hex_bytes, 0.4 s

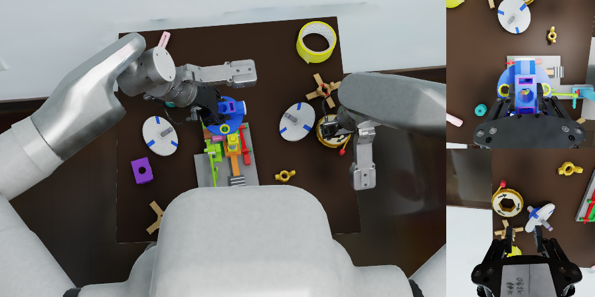R 238 1098 357, 1 100 9, -98 2 -18, 29. L -2 1031 386, 49 87 8, 17 0 -99, 26. Camera 1291, 0 96 28, 100 0 0

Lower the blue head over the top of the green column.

80080080080080080093A8397EE8927EF80180ED45
